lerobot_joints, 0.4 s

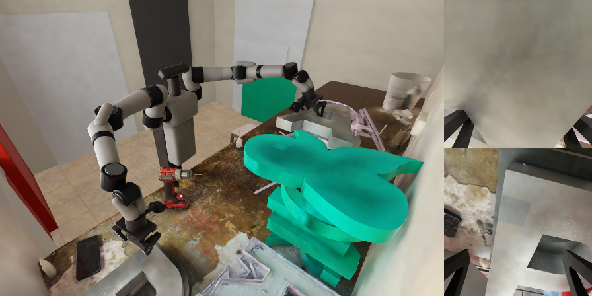R joints -66 81 -61 -66 -11 -29 -76, 356 -582 174, -6 -16 -98, 99 9 -8, 89. L joints -87 34 -51 -51 -25 -21 -80, 621 284 349, 37 19 -91, -83 50 -24, 78. Camera 793 -752 804, -47 68 -56, 83 56 0
{"right_j1.pos": -66.4, "right_j2.pos": 81.3, "right_j3.pos": -61.1, "right_j4.pos": -66.2, "right_j5.pos": -10.9, "right_j6.pos": -28.5, "right_j7.pos": -76.2, "right_grip.pos": 99, "left_j1.pos": -87.5, "left_j2.pos": 33.6, "left_j3.pos": -50.8, "left_j4.pos": -51.1, "left_j5.pos": -25.1, "left_j6.pos": -21.2, "left_j7.pos": -80.1, "left_grip.pos": 87}

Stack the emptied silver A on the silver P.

{"right_j1.pos": -70.0, "right_j2.pos": 86.9, "right_j3.pos": -61.5, "right_j4.pos": -79.9, "right_j5.pos": -10.4, "right_j6.pos": -33.7, "right_j7.pos": -78.7, "right_grip.pos": 100, "left_j1.pos": -91.3, "left_j2.pos": 50.1, "left_j3.pos": -57.8, "left_j4.pos": -67.0, "left_j5.pos": -14.8, "left_j6.pos": -31.3, "left_j7.pos": -76.4, "left_grip.pos": 42}
